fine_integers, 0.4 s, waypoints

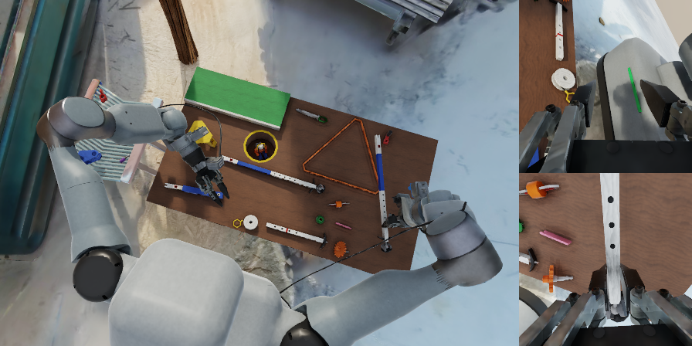R 370 -458 248, -14 16 -98, 33 -92 -20, 14. L 275 88 331, -55 -74 -39, -70 15 70, 50. Camera 115 -83 1541, 23 7 -97, 30 -95 0
36963,-45807,24802,-29104,-5136,1600,1391,27511,8808,33118,15431,-12244,463,4963

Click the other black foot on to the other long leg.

36850,-50474,22133,-30427,-4520,2400,0,27532,8804,33114,15423,-12240,464,5044
